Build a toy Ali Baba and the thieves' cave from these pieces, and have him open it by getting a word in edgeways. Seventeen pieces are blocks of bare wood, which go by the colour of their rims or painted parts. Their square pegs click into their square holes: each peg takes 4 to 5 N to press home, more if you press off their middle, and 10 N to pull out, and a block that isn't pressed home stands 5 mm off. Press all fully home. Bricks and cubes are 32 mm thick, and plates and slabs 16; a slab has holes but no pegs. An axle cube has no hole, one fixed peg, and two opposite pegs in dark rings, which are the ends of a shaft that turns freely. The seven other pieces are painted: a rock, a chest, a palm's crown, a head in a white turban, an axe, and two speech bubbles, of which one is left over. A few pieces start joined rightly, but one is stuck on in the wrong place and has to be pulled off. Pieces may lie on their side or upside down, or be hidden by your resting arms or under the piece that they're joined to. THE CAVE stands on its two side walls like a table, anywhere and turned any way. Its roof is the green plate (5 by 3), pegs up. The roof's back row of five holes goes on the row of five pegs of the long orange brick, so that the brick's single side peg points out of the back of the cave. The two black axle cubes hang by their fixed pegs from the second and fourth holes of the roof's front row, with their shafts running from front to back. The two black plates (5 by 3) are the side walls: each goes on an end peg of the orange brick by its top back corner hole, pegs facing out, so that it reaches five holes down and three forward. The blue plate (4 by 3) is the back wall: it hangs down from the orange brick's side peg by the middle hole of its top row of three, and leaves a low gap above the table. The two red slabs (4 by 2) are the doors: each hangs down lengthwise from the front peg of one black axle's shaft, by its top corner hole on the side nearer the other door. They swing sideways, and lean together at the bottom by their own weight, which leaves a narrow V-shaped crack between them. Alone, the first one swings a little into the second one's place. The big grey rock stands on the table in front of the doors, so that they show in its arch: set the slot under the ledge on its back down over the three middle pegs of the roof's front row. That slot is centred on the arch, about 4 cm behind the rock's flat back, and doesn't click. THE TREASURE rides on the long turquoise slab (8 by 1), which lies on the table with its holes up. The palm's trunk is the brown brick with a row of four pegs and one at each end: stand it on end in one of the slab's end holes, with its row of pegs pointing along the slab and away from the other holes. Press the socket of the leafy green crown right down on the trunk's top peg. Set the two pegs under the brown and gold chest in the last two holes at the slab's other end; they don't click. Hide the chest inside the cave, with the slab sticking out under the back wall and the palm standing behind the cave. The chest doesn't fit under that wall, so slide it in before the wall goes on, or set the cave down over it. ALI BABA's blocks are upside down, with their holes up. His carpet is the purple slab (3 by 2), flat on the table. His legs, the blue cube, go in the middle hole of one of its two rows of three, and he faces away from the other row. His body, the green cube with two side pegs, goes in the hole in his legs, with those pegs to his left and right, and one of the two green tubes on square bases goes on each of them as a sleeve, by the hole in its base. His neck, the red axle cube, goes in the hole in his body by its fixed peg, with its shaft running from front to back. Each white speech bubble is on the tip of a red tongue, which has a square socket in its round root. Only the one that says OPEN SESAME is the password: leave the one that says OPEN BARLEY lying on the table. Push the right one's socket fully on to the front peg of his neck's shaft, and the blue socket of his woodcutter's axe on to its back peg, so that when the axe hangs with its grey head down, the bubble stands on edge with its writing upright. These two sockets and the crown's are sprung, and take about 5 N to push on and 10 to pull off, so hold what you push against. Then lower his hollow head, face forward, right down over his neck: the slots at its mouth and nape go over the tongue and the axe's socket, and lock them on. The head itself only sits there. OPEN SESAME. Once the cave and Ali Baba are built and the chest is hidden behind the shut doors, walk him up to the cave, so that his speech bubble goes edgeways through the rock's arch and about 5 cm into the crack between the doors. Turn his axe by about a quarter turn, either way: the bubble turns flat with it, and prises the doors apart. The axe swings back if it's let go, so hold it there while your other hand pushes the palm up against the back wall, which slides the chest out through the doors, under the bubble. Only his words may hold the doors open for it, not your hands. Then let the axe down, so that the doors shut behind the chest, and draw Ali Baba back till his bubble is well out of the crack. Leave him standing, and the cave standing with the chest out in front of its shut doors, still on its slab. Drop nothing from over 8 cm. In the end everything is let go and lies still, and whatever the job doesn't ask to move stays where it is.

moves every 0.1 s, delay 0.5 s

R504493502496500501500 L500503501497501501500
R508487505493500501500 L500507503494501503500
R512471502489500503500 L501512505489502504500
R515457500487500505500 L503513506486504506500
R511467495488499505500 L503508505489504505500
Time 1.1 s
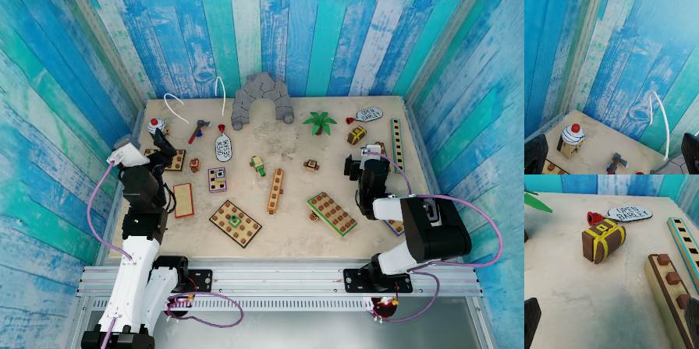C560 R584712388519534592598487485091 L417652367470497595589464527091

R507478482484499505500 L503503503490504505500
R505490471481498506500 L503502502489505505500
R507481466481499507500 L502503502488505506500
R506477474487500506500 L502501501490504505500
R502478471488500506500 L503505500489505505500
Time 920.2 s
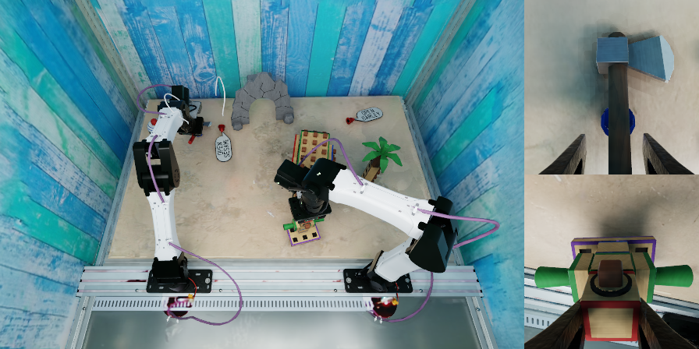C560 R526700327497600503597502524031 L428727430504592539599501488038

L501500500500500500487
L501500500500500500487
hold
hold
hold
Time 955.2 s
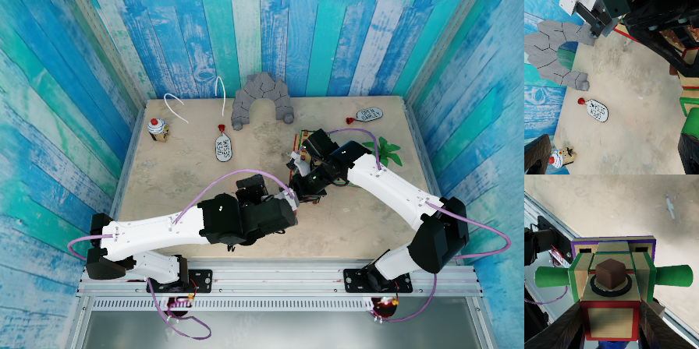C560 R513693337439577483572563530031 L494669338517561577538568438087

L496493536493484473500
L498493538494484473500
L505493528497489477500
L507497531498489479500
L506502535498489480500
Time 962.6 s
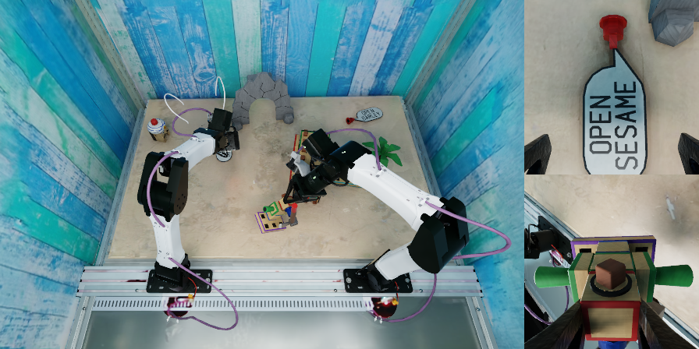C560 R513693337439577484571563530031 L455726413491583555599502513087

L501502511
L500502510
L500501510
L501501510
L502502510
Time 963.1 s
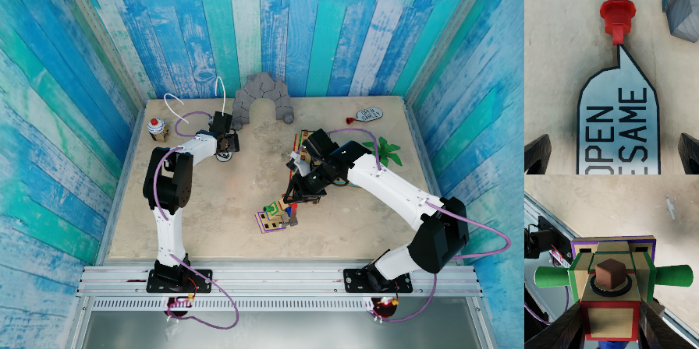C560 R513693337439577484571563530031 L454731415491583555599501514087

L501502509
L501502509
L501500508
L502497507
L501497505
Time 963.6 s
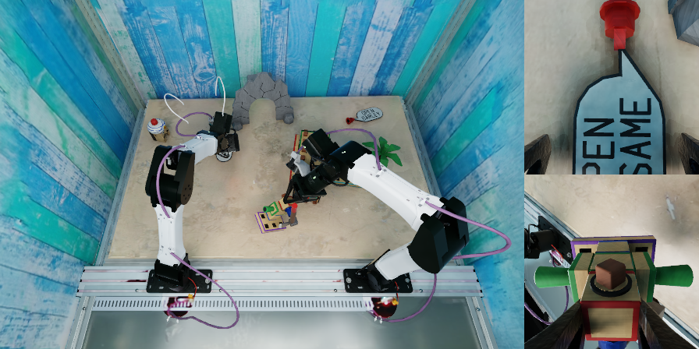C560 R513693337439577484571563530031 L454733417491583555599501515087

L501497504
L501497504
L502497504
L502497504
L501497504
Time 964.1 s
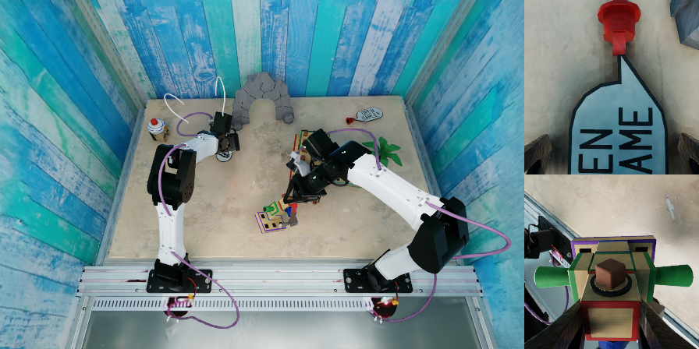C560 R513693337439577484571563530031 L454735419491583555599501515087

L501497504
L501497504
L502497504
L502497504
L501498504
L501499503
L501499503
L501498503
L501498503
L501498503
L501498503
L501498502
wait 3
L500500500500501501460
L500500500500500501460
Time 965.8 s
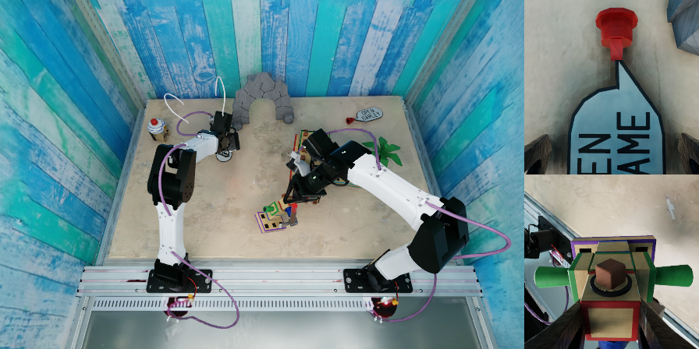C560 R513693337439577484571563530031 L454734420491582556599501514087

L500500500500500500460
L501500500500500500460
L501500500500500500460
L500500500500500500460
hold
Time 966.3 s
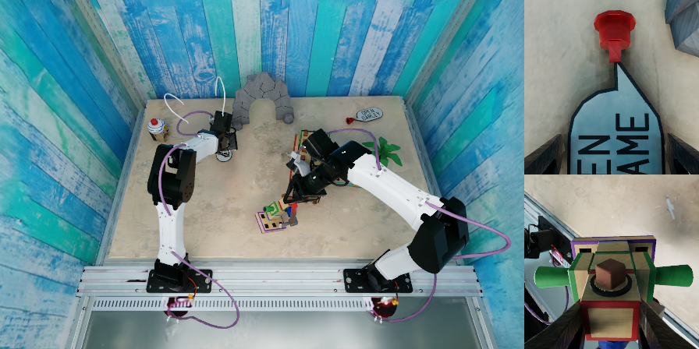C560 R513693337439577484571563530031 L454734420491582556599501513063

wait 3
R500499497499497500490 L500490500
R501497493498494501490 L500480500
R501494491497492502490 L500468499500501500490
R501494488496491502490 L499460495
R501496488495491501490 L499451490502507500490
R501500489495492500490 L499441487505511500490
R501503492494494499490 L498447488506510500490
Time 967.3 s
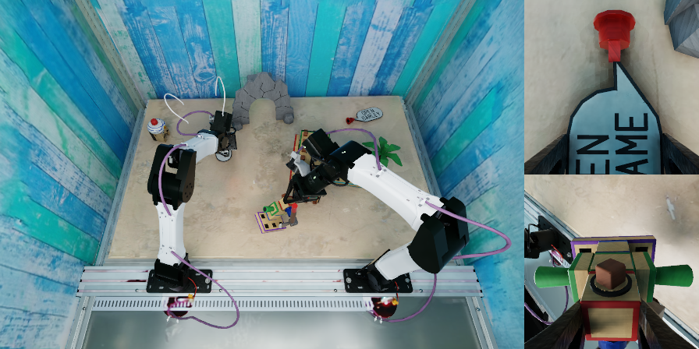C560 R513692336439577483571563531031 L454733421492582557599501513063

R501506494494497499490 L498450485506512500490
R501506496495498499490 L498458480505515501490
R501506497495499498490 L499466479504515502490
R501506497495499498490 L499458479507517502490
R501506497495499498490 L500451480510519502490
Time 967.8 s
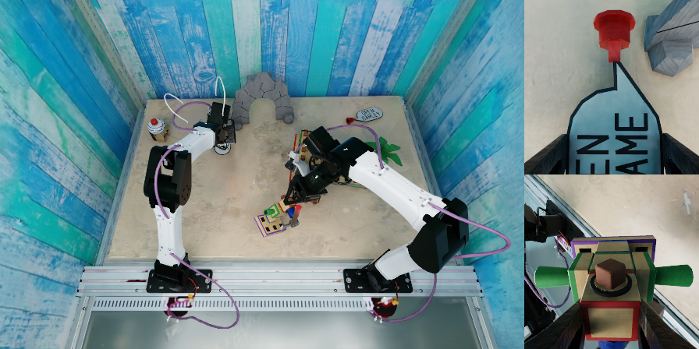C560 R513688333438575477565566538031 L455718422496579562600500506063

R501506498496499498490 L500457481509516501490
R501506498496499498490 L500454482512518502490
R500506498496500498490 L501453482514520503490
R500506498495500498490 L500452480516523504490
R501506498495500498490 L499448482518524505490
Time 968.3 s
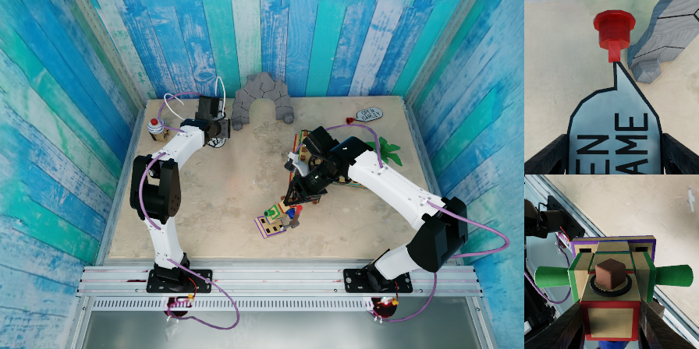C560 R513688333438575476564566539031 L454706419506574567599502489063

R501506498495500498490 L499450484520524506490
R501506498495500498490 L500454485520524506490
R501506498495500498490 L500462486520524507490
R501506498495500498490 L500465487521525508490
R501506498495500498490 L499470490522525508490
